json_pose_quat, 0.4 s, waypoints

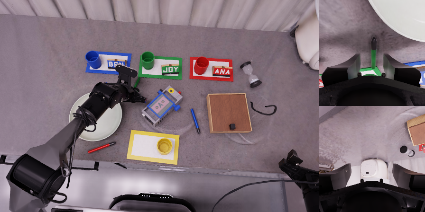R 223 -429 192, 67 -38 -64, 49 87 -1, 84. L 482 97 35, 47 -17 -87, 33 94 0, 38. Camera 152 -26 762, 35 1 -94, 5 -100 1
{"right": {"position": [0.223, -0.429, 0.192], "rotation": [0.411, 0.230, 0.875, -0.111], "gripper": 0.084}, "left": {"position": [0.482, 0.097, 0.035], "rotation": [0.254, 0.160, 0.953, -0.044], "gripper": 0.038}}

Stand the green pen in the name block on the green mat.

{"right": {"gripper": 0.086}, "left": {"position": [0.490, 0.094, 0.016], "gripper": 0.033}}
